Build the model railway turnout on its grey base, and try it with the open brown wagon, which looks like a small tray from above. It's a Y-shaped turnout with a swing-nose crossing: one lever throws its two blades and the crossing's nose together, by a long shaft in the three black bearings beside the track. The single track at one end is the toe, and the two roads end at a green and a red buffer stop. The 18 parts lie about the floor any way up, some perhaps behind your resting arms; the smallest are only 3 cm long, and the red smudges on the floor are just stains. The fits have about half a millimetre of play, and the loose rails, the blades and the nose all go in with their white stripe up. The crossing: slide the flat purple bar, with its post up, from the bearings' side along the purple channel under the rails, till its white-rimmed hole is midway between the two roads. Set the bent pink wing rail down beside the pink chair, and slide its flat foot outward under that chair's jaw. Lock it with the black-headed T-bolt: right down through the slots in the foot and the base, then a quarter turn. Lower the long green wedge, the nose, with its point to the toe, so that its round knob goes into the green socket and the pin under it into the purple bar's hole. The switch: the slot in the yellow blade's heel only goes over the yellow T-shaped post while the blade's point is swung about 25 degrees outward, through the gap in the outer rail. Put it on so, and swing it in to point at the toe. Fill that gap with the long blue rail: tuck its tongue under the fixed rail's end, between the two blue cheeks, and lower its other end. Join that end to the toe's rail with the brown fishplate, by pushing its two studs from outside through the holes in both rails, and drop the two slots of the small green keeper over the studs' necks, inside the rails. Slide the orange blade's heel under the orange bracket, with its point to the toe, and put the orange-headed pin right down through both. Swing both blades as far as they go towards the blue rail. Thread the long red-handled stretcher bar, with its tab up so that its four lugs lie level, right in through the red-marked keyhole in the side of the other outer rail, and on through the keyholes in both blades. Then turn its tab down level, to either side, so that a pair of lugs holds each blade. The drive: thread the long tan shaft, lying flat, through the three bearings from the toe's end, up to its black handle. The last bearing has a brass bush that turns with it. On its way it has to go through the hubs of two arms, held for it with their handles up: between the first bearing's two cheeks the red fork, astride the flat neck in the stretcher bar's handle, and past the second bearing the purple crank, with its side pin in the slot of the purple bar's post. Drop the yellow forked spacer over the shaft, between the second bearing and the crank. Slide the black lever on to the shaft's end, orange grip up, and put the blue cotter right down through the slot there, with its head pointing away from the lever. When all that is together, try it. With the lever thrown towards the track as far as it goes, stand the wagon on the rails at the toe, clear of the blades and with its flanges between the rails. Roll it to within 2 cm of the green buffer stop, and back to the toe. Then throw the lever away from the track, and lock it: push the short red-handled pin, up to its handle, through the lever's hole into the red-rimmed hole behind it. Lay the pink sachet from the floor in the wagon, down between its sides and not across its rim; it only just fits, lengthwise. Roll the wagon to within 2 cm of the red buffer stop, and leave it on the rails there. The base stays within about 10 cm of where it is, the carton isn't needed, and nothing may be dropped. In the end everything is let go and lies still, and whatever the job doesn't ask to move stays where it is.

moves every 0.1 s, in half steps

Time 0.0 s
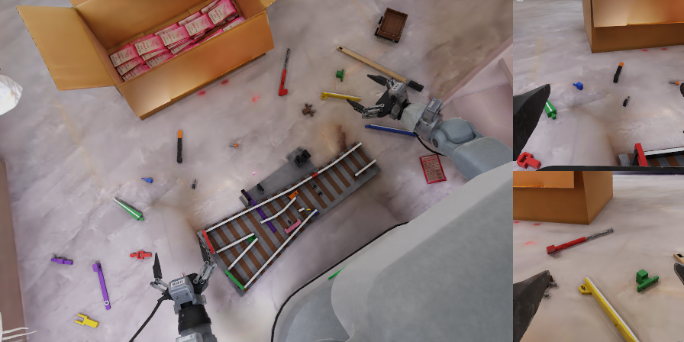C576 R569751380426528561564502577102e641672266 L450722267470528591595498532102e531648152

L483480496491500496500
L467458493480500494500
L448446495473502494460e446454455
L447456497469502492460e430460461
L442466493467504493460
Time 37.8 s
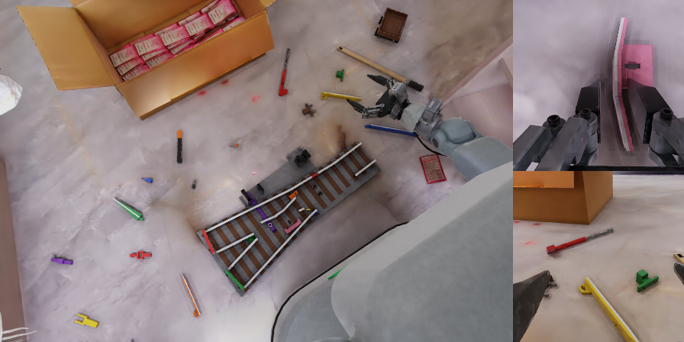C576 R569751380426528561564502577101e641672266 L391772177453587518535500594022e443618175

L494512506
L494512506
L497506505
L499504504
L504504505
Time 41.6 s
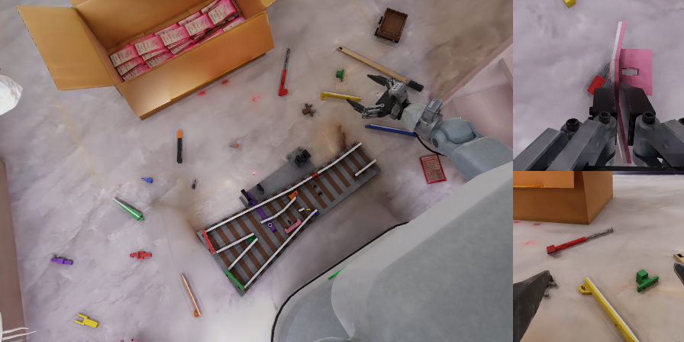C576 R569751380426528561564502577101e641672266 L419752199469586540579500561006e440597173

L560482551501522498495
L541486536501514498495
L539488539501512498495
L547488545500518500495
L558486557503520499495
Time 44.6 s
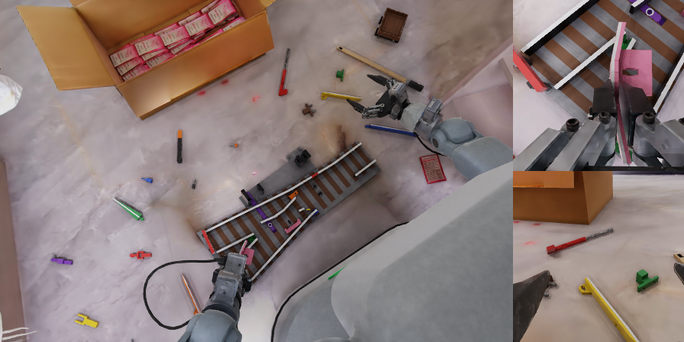C576 R569751380426528561564502577101e641672266 L486751259512586549597500476006e442616175

L539500542503514499495
L546506547500522500495
L557506559501524498495
L530504538502514501495e510536507
L531508537503516499495e512538510
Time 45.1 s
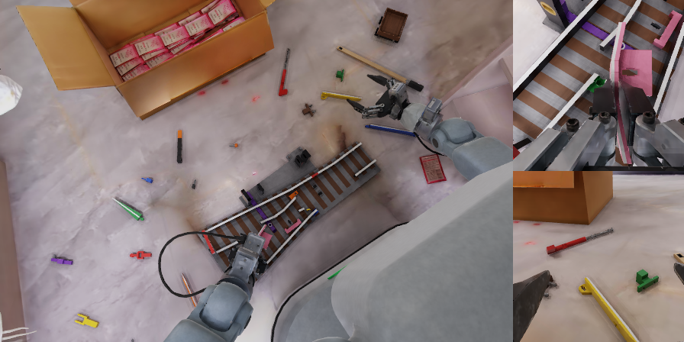C576 R569751380426528561564502577101e641672266 L497752269520586547592500461006e444626179

L539516539500524500495
L544516550500524500495
L540518548502526501495
L540522541500528500495
L530522534500524500495
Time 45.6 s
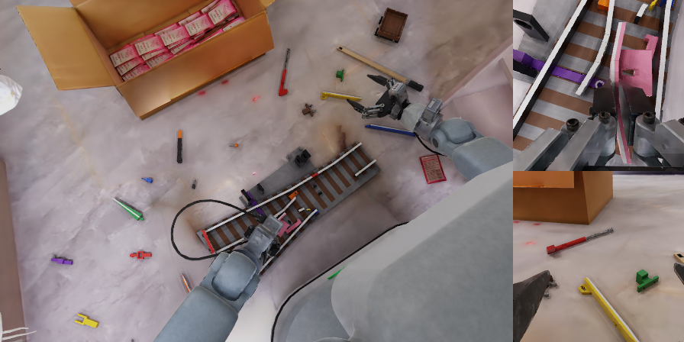C576 R569751380426528561564502577101e641672266 L509757280531586541580500440006e446637187

L520522528500516500495
L514522519499510502495
L512520515499508502495
L510516511500508500495
L507514507
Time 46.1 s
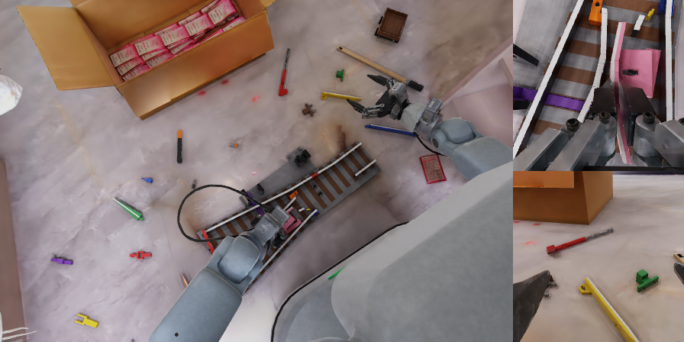C576 R569751380426528561564502577101e641672266 L512761284534586539575500434006e448643193

L506512506500504500495
L508510505
L506510506500504500495
L507510507500506500495
L504506505
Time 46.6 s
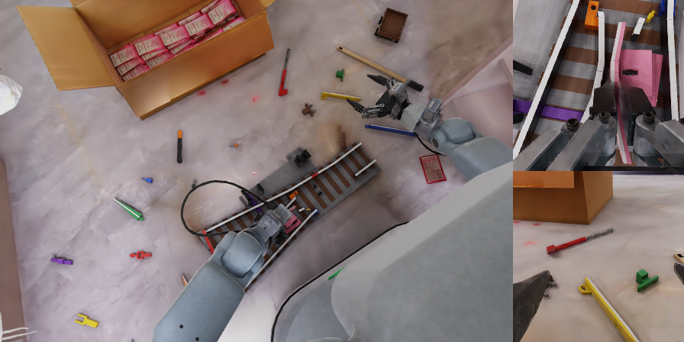C576 R569751380426528561564502577101e641672266 L514764286535586537573500431006e448646196

hold
hold
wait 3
L498508499
L497516501
L498520499
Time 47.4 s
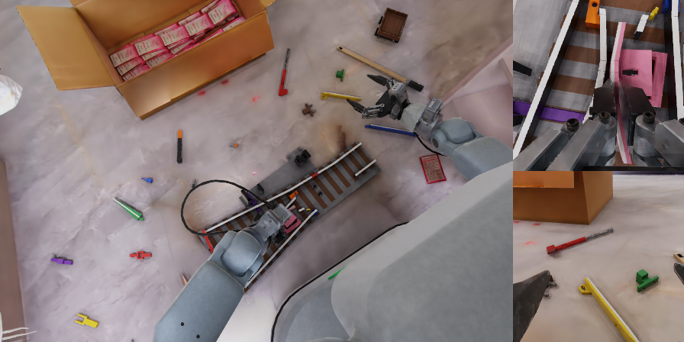C576 R569751380426528561564502577101e641672266 L514766287535586537572500431006e449646197

L501520498
L501520498
L502520497
L501512498
L502506497
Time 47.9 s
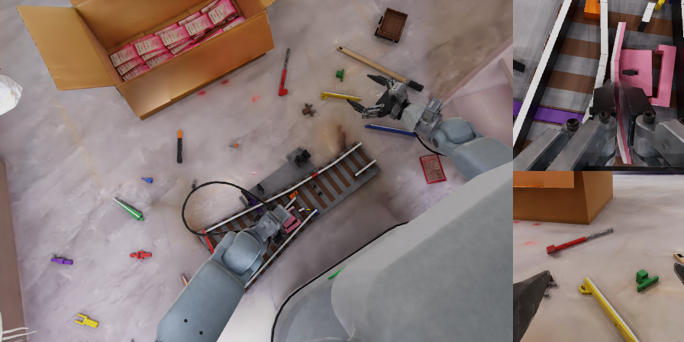C576 R569751380426528561564502577101e641672266 L514769286535586537572500431006e450648198

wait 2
L501500498
L501502496
L499502494
L497502493
L496500495
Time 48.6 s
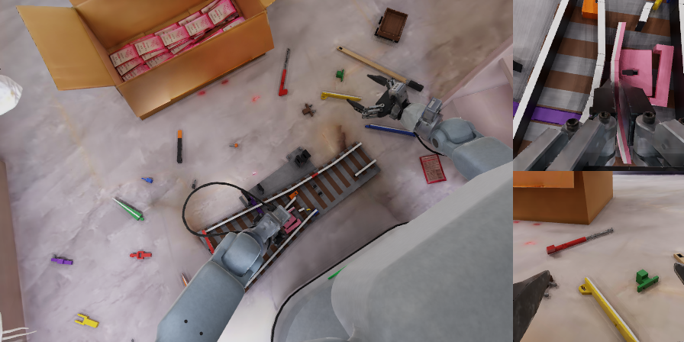C576 R569751380426528561564502577101e641672266 L514770286536586537572500431006e450648198

L496500495
hold
hold
L499500497500504500495
L502500497499510502495
L501502498499512502495
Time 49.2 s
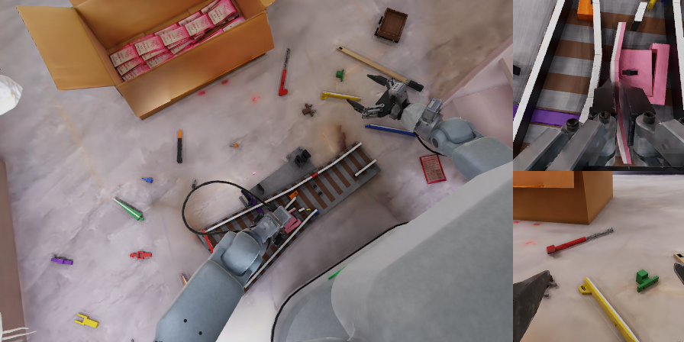C576 R569751380426528561564502577101e641672266 L515769286537586536569500428006e449648198

L500502500500512500495
L500504500498510499495
L500504500497510501495
L498504499499506502495
L498504499
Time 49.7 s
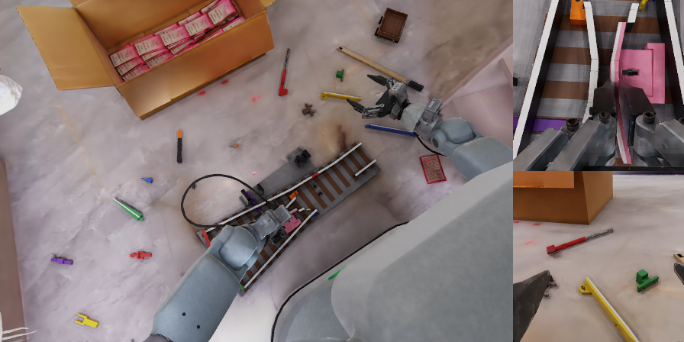C576 R569751380426528561564502577101e641672266 L515769286540586533563500423006e449647201

L498504499
L498504499
L498504499
L498504499
L499502497
L499502497500502500495
L502502497
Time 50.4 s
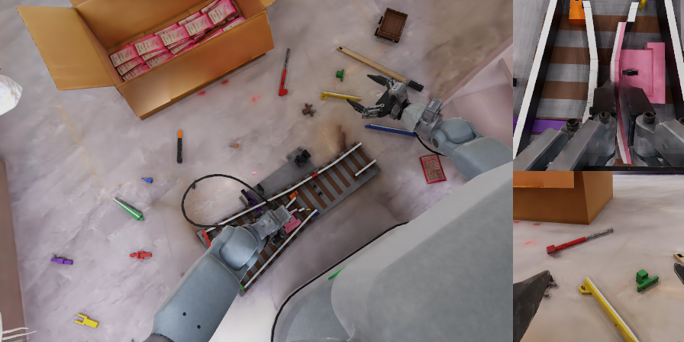C576 R569751380426528561564502577101e641672266 L515770286540586533563500422006e449648201

hold
L502500497
L502500497
L502500497
L503498495500502500495
L503500495
L503500495
L504500493
L507500493
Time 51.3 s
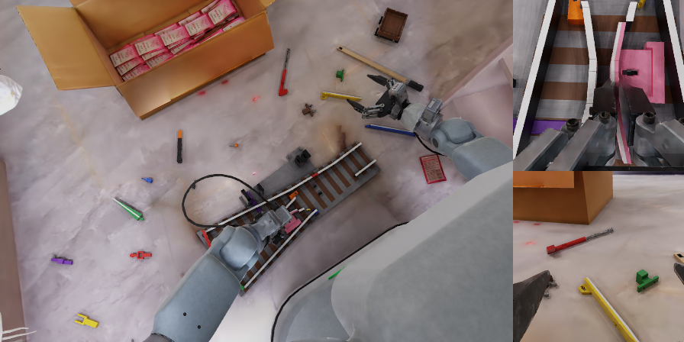C576 R569751380426528561564502577101e641672266 L515770286540586533562501422006e449648201

L507500493
L507500490
L507500490
L505500492
L507500493
L507500493
L505500492
L505500492
L507500493
L507500493
L505500492
L505500492
L507500493
L507500493
L505500492
L503500495
L499500497
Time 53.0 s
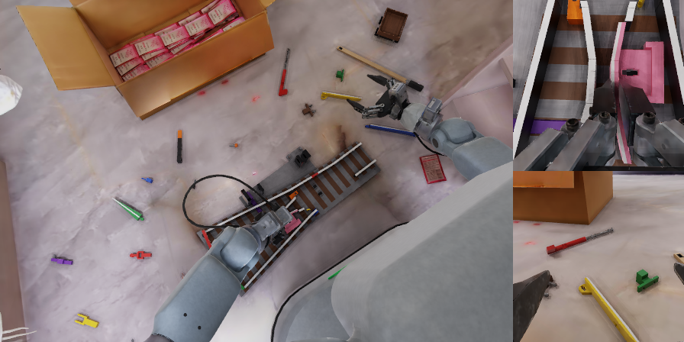C576 R569751380426528561564502577101e641672266 L515770286540586533562501422006e449648201

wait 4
L501500496
L500500493
L502500494
L502502494
L503502495
L505500496
L505500496
L505500496
L504498493
L503498492
L504500493
L505500492
L505500492
L507500490
L507500490
L505500492
